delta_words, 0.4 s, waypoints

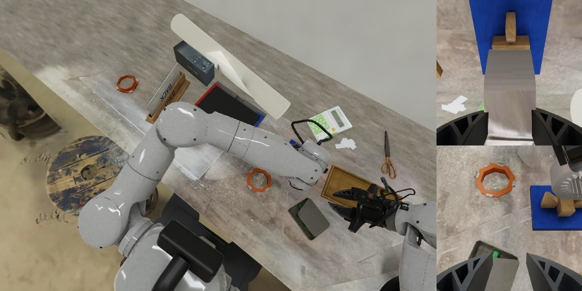R 363 748 91, -47 82 34, 59 0 81, 29. L 295 786 258, 31 86 41, -81 1 59, 37. Camera 954, 0 94 34, 100 0 0

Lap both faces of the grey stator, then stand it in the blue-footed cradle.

R right 0 tipaway 0 open 1 L right 1 down 9 away 6 tipaway 1 close 37
